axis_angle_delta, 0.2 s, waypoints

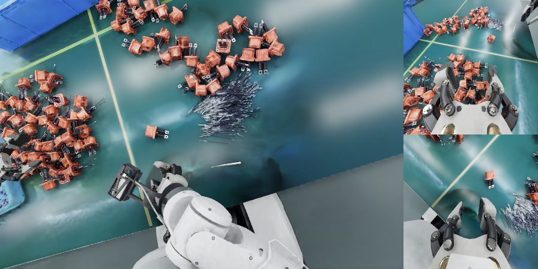R 235 -32 121, 49 46 -74, 68 -74 -1, 35. L 409 283 145, 25 -91 -33, -97 -26 -1, 71. Camera 209 -269 713, 14 17 -98, -32 -93 -21

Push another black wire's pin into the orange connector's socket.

done
